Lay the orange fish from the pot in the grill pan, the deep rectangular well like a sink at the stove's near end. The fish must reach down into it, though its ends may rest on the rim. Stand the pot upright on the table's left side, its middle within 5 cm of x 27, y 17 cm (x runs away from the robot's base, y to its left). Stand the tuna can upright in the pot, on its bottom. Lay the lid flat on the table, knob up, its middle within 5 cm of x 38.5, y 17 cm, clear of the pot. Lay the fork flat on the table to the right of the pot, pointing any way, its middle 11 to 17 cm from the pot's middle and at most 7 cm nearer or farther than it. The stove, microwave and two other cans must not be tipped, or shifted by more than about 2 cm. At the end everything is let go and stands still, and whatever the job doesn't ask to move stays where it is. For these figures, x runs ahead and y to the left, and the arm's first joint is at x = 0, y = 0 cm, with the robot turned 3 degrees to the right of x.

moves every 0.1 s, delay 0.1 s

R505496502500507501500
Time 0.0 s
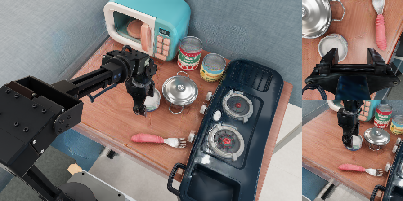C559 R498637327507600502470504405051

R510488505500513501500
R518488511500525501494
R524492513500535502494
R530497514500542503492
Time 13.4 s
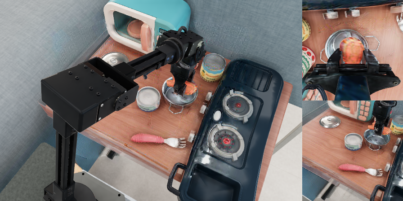C559 R522635335501600501450502413033

R519492428501502498490
R519496427501502498490
R518498427501503499490
R517501429501504499490
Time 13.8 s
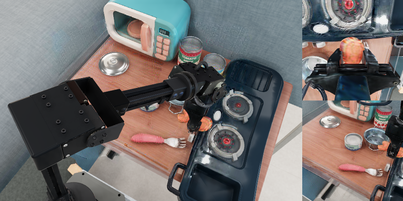C559 R529633305500600500455500411033

R516503430501504498490
R513507439500503499490
R510511448500504501490
R508515461500503501490
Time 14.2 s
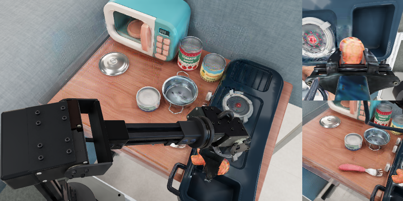C559 R534634286500600500456500410033

R506520469500503500490
R503527484
R500533496500501502490
R498529501
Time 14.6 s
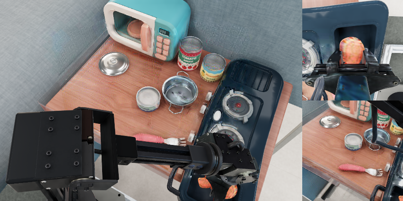C559 R537639277503600501455502411033

R498524501
R499514501501500501514
R499508501501500501514
R499505501500500500512
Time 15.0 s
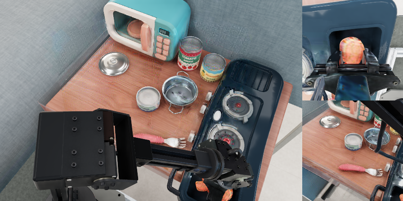C559 R536645277501600501455501411039

R499505500
R500505500
R500503500
hold
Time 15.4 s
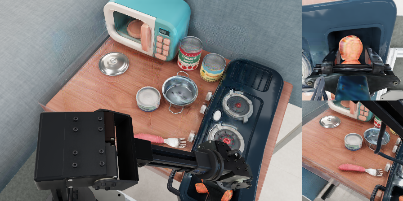C559 R536646277501600501454501411045

hold
hold
hold
hold
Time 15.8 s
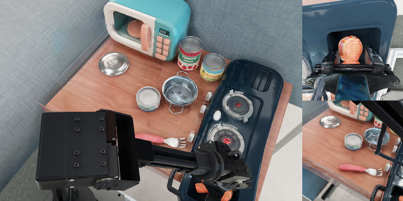C559 R536647277501600501454501411045

hold
R501490497500501499500
R503479495
R502472499500500499500
R500469504500499498500
R488476513500495498500
R477484523500492499500
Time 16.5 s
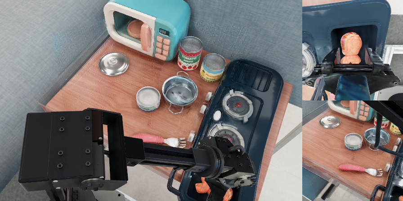C559 R536640277502600501455502411045

R465489536500488500500
R458492547500484499500
R454494552501481499500
R453496553501480499500
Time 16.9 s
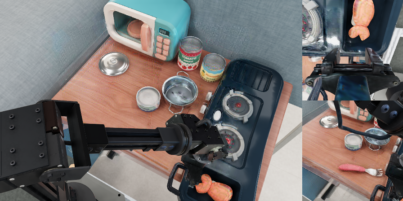C559 R523637289500600501467501406045

R458499547501483499496
R463501542501484499500
R470509533500487500500
R474515526499489501500
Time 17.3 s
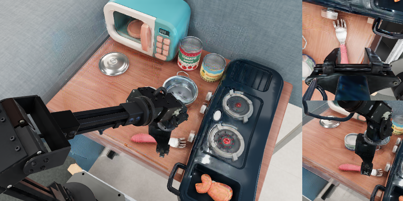C559 R507638304500600502484502401042

R483518515499493501500
R491519506499496501500
R496512501
R498504500
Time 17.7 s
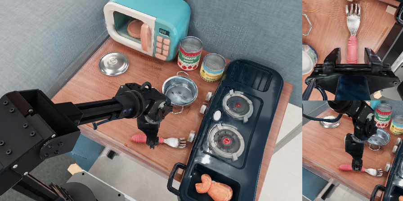C559 R503644309500600502491502400042

hold
R498500501
R498500500
hold
hold
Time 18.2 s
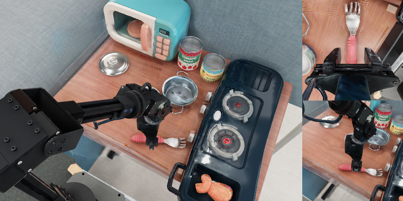C559 R502645309500600502491502400042

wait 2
R500509500
R501517500
R500519499
R499517499
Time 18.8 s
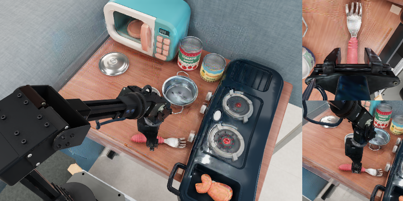C559 R502649309500600502491502400042

R500510500500500500460
R500504500500500500460
R500501500500500500472
R500501500500500500479
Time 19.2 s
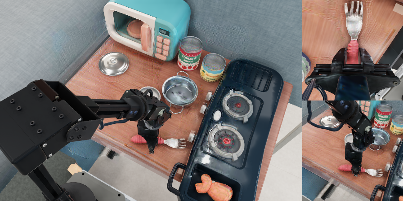C559 R502651309500600502491502400021

R500501501500500500479
R500501501500500500479
R501491501501499499490
R502482502
R503479501
R504478499501501498490
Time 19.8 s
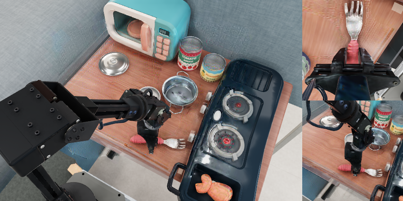C559 R502650309499600501491501400021

R504485499
R503492499
R502496499
R502496499
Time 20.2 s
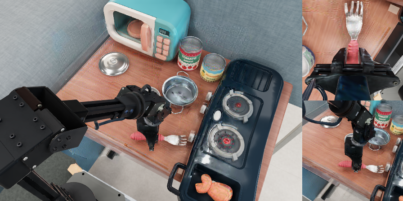C559 R502646309501600502491502400021

R502496499
R502497500
R501498500
hold
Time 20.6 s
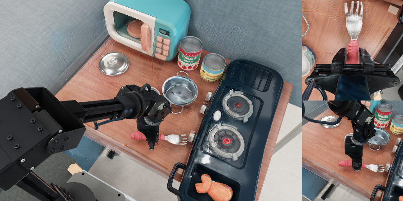C559 R503646309501600502492502400021

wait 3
R493495506
R486491511500499500490
R473492523
R462495533501497500490
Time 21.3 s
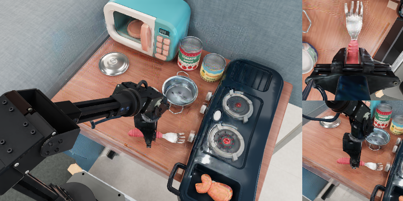C559 R500643311501600502488502401021

R458502535500494501490
R460508532499494501490
R470517520499495501490
R480525510498496501490
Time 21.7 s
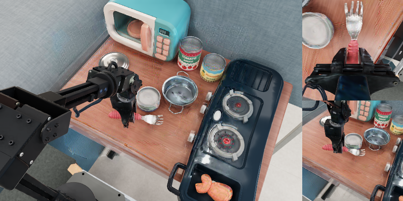C559 R486643323501600503490503401021

R490525503498498501490
R495522499
R497514498499499501515
R498507498499500501515
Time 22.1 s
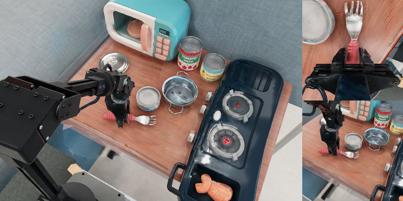C559 R484649324501600502491502400022

R498504500499500501513
R498504499
R498504499
R498503499
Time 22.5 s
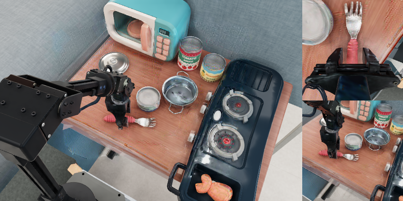C559 R484650324501600502491502400035

R499502500
R499502500
hold
hold
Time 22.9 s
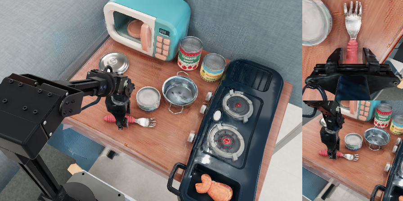C559 R484650324500600501491501400035

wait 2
R500490501501500499500
R500479502
R505470505502506499500
R509464506502513499500
R516470511502526499500
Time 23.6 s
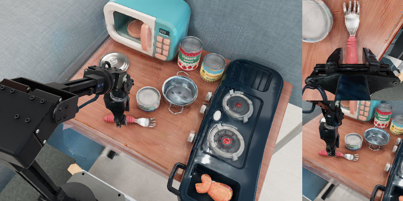C559 R484645324500600500487500401035

R521479514500537500500
R525488516500542501500
R528491518501545500500
R529497516499546501500
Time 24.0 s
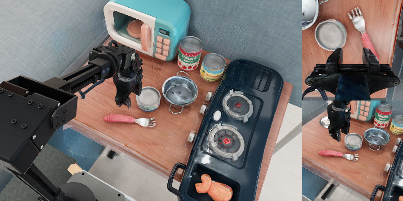C559 R490636332502600503440504420035

R528499515498545501500
R528501515498545501496
R528502516499546501500
R528503515499545501500
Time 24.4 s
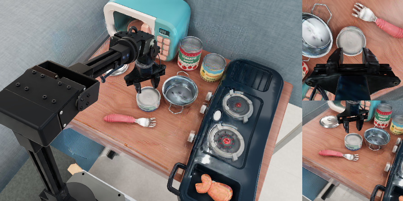C559 R501636341503600502402503481032

R528504515499544501500
R524506512499538501500
R522507510499533501500
R515510505499521501500
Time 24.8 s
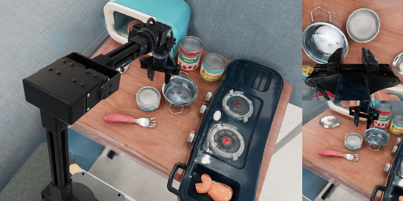C559 R508637347503600502405502530032

R512513502499512500500
R507508500500506500500
R505502499
R505498498
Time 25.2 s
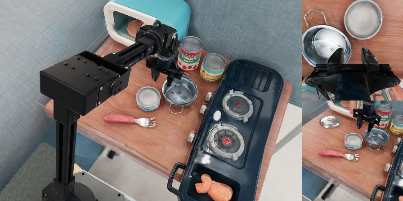C559 R510641348501600499410501544032

R505498498
R505498498
R505498498
R504498499
R502499499
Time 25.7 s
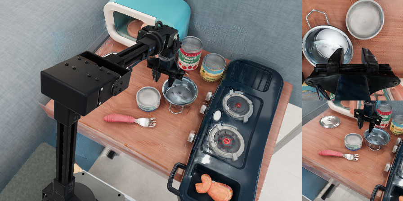C559 R511641347501600499410501545032

hold
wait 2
R500510500
R500520499499500500500
R499522497
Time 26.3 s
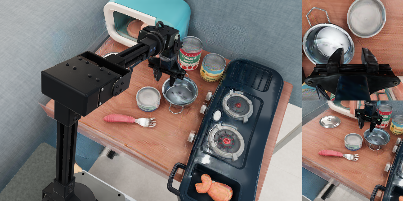C559 R512642348502600501411501545032

R498521496498500502500
R498513497498500501468
R499507497498501501468
R499504498499500501482
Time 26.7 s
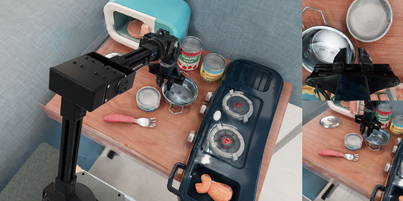C559 R512647348502600500411502546009

R499503498499500501492
R498503498499500501492
R499503498499500501492
R499493499500500500492
R499481501
R501477500
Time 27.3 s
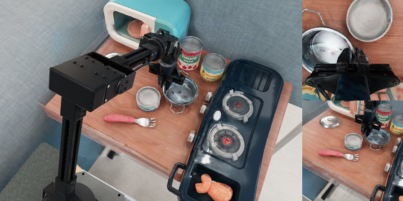C559 R512647347502600500411502546009

R500478499
R501482500
R501488502
R501491502
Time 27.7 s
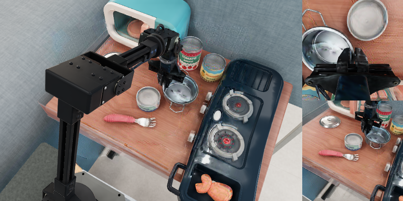C559 R511643347501600499411501546008

R501493501
R500493501
R501494500
R501495500
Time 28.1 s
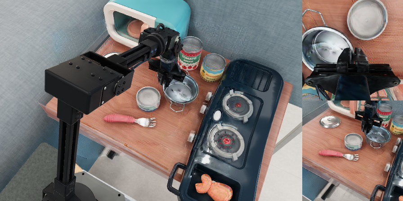C559 R512642347501600499411501546008

R500496501
R500498501
hold
hold
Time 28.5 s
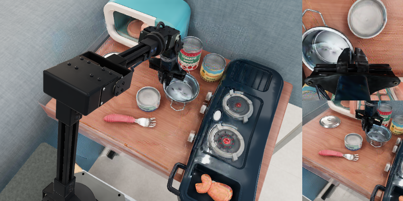C559 R512641347501600499411502546008

hold
R499491500
R500481500
R492479501500497499492
R483483501500495499492
R463490499500490500492
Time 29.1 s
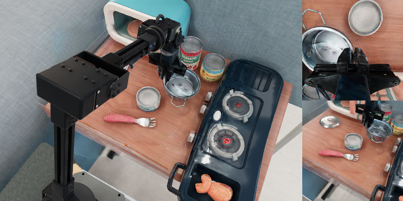C559 R511634347502600500411502546008

R447495499501485500492
R433497500501481500492
R427496502502479499492
R426498501502478499492
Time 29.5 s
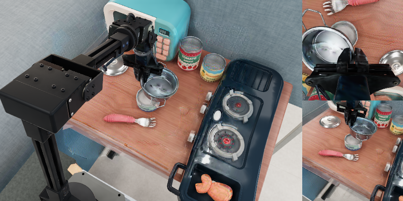C559 R493633343500600498405501531008

R425499500502478500492
R425503499501478500492
R425506499501478499492
R430518497500479499492
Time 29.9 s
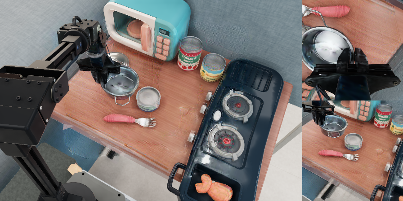C559 R464633342500600499400501504008

R434527496499480500492
R454533495498486500492
R473535496498491499492
R488531496498496499492
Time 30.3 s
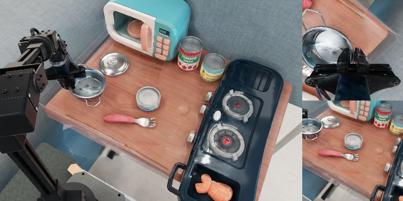C559 R448640341500600501401500487008

R495524497
R497514498499498499516
R497508497499498499516
R497506498499498500513
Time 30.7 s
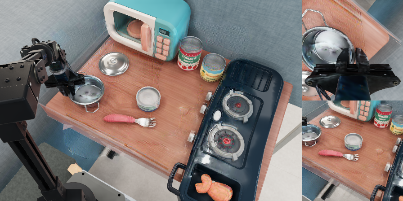C559 R447645341501600501401501486021

R497506498
R497506498
R498506498
R497505498
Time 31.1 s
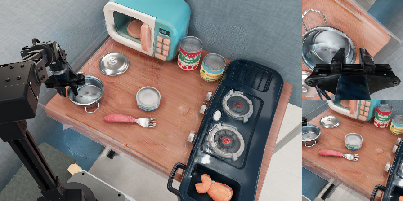C559 R447646341501600500401501486023

R498503499
hold
hold
hold
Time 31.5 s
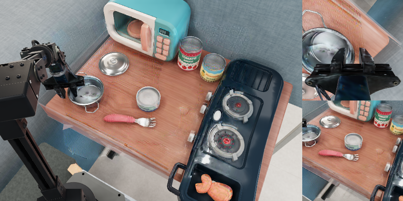C559 R446647341501600500401501485023

hold
R500489501501501500500
R500479502
R504474501
R509471501502501500500
R528476498
R545482495
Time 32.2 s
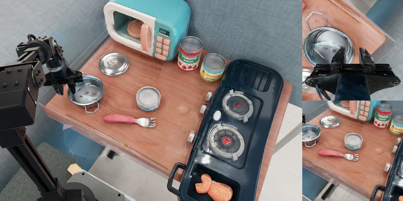C559 R447641340501600500401501483023

R562488493500504500500
R572493490499506500500
R574498491499507500500
R575501490499507500500
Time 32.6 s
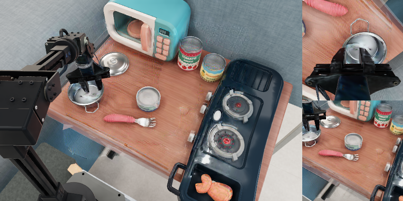C559 R471638339502600501402502480023

R565503491499506500500
R557504492501507500500
R537511493500506501500
R521514493499505501500
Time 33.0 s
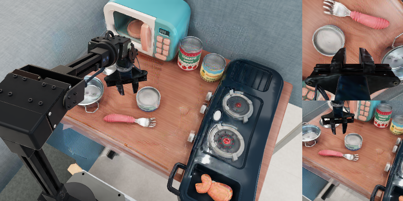C559 R488639337502600501402502482023

R510509497
R505503498
R504500499
R504499499
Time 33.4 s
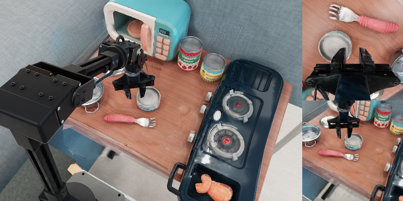C559 R491641337502600500401502484023

R504499499
R504499499
R503500499
hold
hold
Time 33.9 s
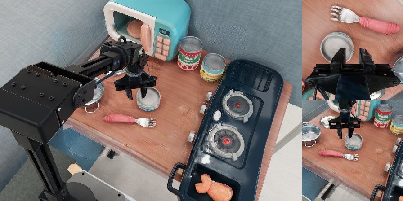C559 R492641336502600500401502485023

hold
R501507500
R501513500
R500516498
R499515497
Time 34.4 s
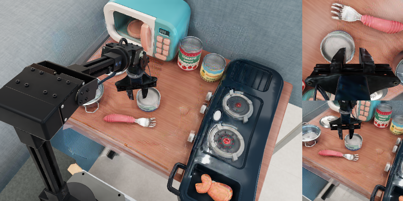C559 R493644337502600501401502485023

R499509498498500500476
R500504499498500500476
R500501499499500500489
R499501499499500500495
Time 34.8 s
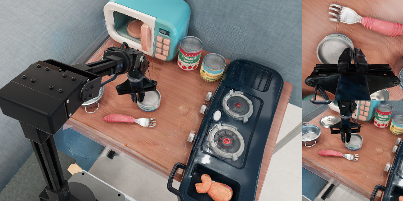C559 R493647337502600501401502485006

R499501499499500500495
R499501499499500500495
R499491500
R500481501501499500495
R500478502
R501478502
R501483502
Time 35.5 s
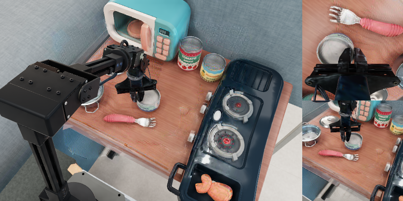C559 R492644336501600499401501485005

R501491501
R500495500
R500495500
R500495500
R500495500
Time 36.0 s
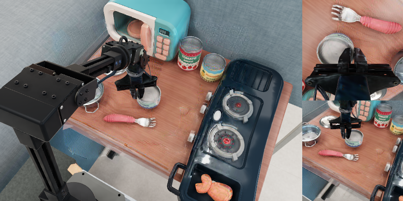C559 R493642337502600500401502485005

R500497500
R500498500
hold
hold
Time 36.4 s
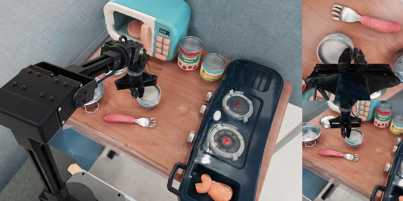C559 R493641337502600500401502485005

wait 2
R494490502
R488480503500499500495
R466478507
R445481509
R427489512500495500495
